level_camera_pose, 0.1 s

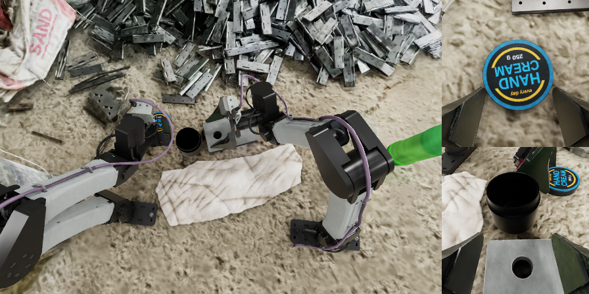R -52 648 239, -97 13 -20, -20 3 98, 87. L -248 697 276, 9 58 81, 99 1 -12, 87. Camera 718, -3 96 28, 100 3 0
R487662310403513480480503598087 L438674319509558581599501488087

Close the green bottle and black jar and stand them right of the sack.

R486661309403511478477501597087
